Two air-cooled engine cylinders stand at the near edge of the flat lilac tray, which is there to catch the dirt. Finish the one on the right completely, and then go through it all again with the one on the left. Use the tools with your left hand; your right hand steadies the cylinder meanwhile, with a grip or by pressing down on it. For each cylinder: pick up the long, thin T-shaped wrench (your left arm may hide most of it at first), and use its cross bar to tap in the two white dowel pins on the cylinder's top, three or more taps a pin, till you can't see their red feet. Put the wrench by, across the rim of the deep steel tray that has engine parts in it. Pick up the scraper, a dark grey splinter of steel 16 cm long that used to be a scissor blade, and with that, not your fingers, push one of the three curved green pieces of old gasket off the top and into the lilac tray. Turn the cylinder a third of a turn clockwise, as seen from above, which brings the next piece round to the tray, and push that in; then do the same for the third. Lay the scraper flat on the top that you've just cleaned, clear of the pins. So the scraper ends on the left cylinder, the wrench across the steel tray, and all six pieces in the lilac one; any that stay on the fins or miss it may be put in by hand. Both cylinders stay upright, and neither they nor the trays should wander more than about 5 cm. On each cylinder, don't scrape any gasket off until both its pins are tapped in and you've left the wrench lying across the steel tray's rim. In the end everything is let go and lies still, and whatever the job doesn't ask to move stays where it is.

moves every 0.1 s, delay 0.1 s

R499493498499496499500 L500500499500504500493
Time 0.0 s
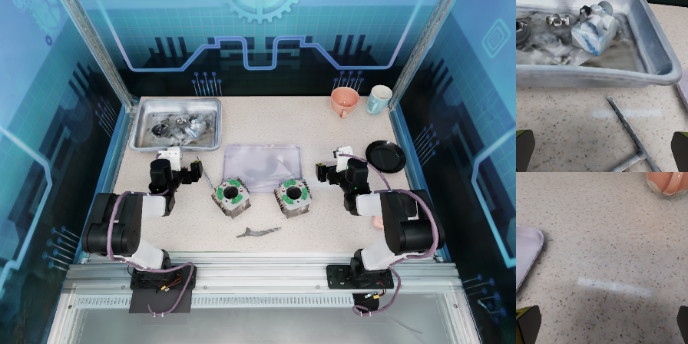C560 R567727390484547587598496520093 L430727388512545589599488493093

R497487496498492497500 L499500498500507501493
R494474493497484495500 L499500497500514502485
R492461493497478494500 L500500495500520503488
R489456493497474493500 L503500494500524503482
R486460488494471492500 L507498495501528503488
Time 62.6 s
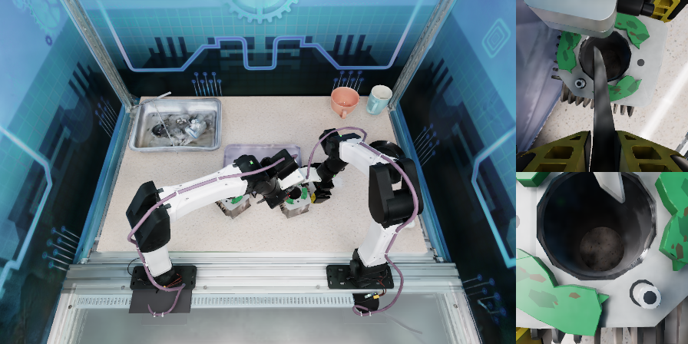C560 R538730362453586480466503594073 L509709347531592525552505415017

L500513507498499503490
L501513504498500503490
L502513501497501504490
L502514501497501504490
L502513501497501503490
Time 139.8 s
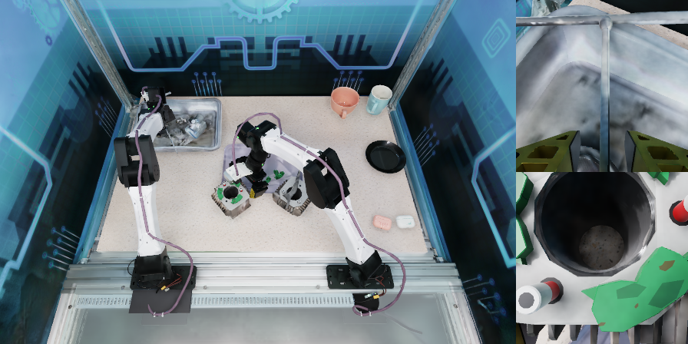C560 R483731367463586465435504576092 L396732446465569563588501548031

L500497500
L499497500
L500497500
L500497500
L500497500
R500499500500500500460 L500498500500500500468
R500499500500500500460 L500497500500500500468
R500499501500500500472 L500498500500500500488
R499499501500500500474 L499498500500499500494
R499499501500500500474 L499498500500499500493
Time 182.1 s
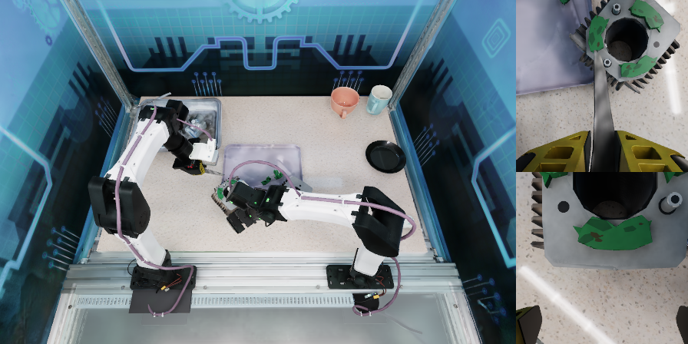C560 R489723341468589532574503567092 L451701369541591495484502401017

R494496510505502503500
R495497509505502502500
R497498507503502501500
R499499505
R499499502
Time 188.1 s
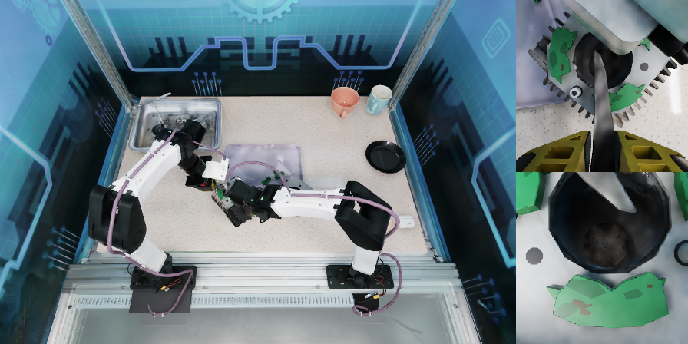C560 R485731347465587535574502567076 L457712361536593497486503401017

R501499501 L503500510
R501499501 L502500508
L501500505
R501499501 L501499503
hold
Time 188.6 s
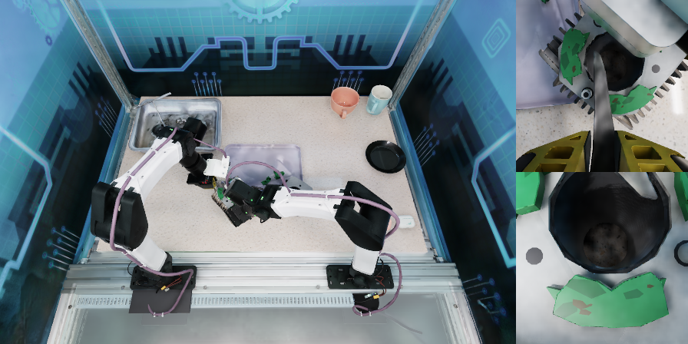C560 R485731347465587535574502567076 L458712363536593498487503401017

R501499501
R501499501
R501499501
R509508496498500496490 L500501501
R516517491495500492490 L501501503
R524526486492500488490 L502501506
R531534481490499484490 L503500509
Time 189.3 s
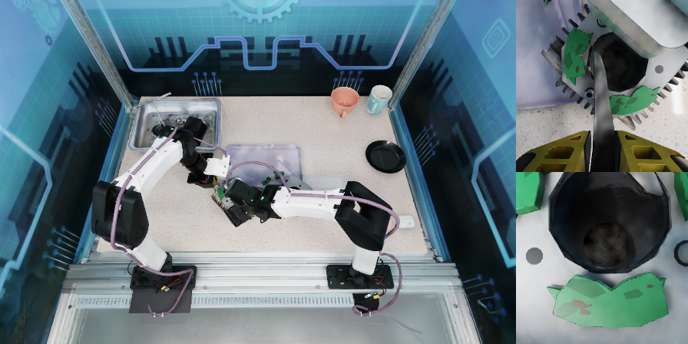C560 R485731347465587535574502568076 L458712364536593498487503401017

R530534482490499484490 L501500510
R529533482490499485490 L500500510
R529533482490500485490 L498501512
R529533482490500485490 L498502515502500498490
R529533482490499485490 L502503521502500495490
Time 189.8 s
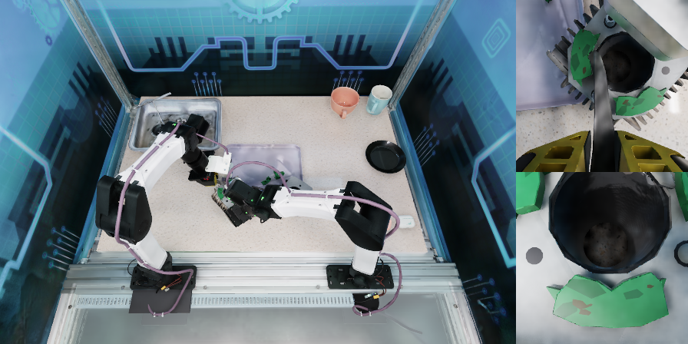C560 R485731347465587535574502568076 L459712365535593495486500401017

R529533482490499485490 L505505528502500492490
R529533482490499485490 L509506537503500492490
R529533482490499485490 L513506545505499492490
R529533482490500485490 L514499547508499495490
R529533482490500485490 L509490533505499498490
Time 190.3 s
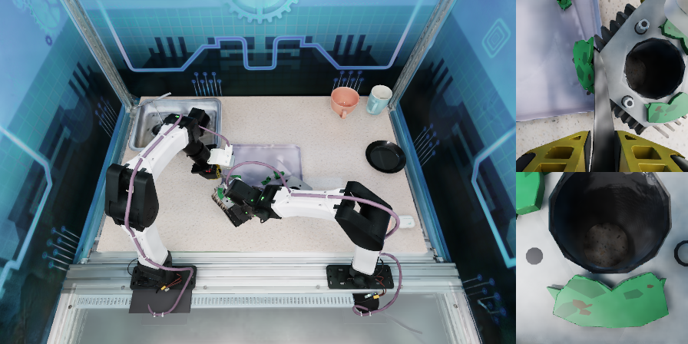C560 R485731347465587535574502568076 L462714376540591495486501401017

R523526486492500488490 L504483515503499500490
R518520490494500491490 L500483504
R514515492496500493490 L496491493497500503490
R514515492496500493490 L495496490495499503490
R512512494496500494490 L495499490495500503490
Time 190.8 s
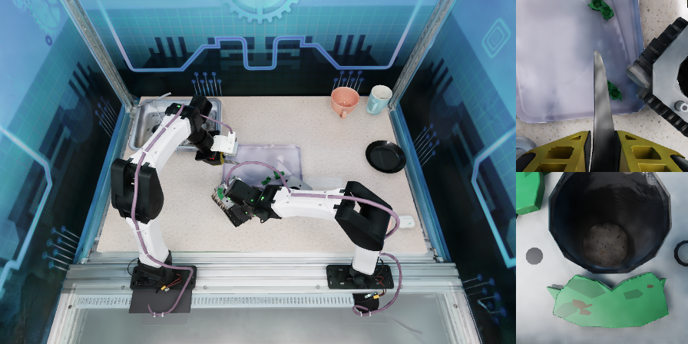C560 R485731347465587535574502568076 L464708383541591502487508401017

R510510495497500495490 L496501490495500502490
R508508496498500496490 L497502490495500502490
R507506498499500497490 L497502491495500501490
R505503499 L497502491495500501490
R503501500500501499490 L498502493496500501490
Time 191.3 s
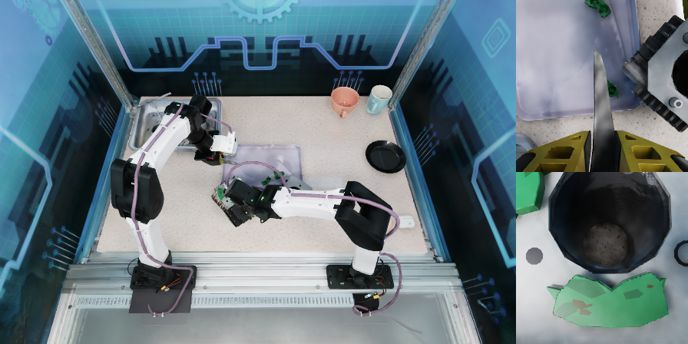C560 R485731347465587535574502568076 L463708382540592500487506401017

R501499501 L499501495
R501499501501501500490 L499500497
R501499501
R501499501
R501499501
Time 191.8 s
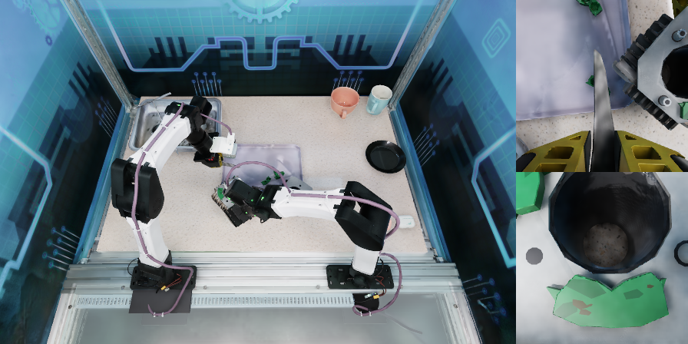C560 R485731347465587535574502568076 L462708380539592497487503401017

R501499501
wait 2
R501499501
R501499501
R501499501501500500518 L493498498501497500490
R501499501501500500518 L485496495501494500490
R501499501500500500516 L472493489501489500490
R499496502 L461488485501484500490
